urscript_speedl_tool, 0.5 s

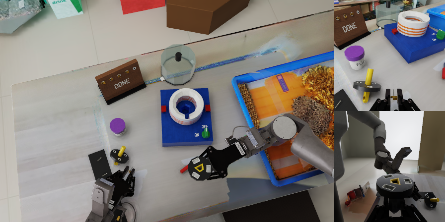R 81 820 143, -89 -1 -45, -45 -1 89, 20. L -113 934 166, 40 38 84, 91 -5 -41, 12. Camera 985, 0 93 36, 100 0 0

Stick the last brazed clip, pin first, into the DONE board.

speedl(in_tool([0.000, 0.000, 0.000, 0.00, 0.00, 0.00]), a=5) # right
rq_move(255) # right
speedl(in_tool([0.075, -0.025, 0.081, 0.35, -0.01, -0.28]), a=5) # left
rq_move(239) # left
